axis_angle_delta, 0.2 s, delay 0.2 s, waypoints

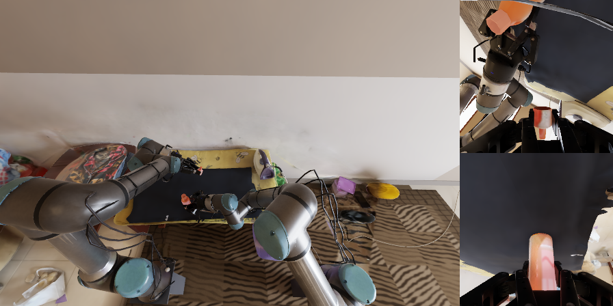R 354 301 123, 22 81 -55, -97 25 0, 42. L 468 231 269, -21 -87 -45, 89 2 -46, 29. Camera -49 54 1049, 64 1 -77, 2 -100 0

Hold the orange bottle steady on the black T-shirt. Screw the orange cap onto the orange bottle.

right position: -0.1 0.0 0.1; rotation: -0.37 0.25 -0.90 0.4; gripper: 0.2
left position: -2.1 1.3 0.3; rotation: -0.69 -0.34 -0.64 8.8; gripper: 0.0
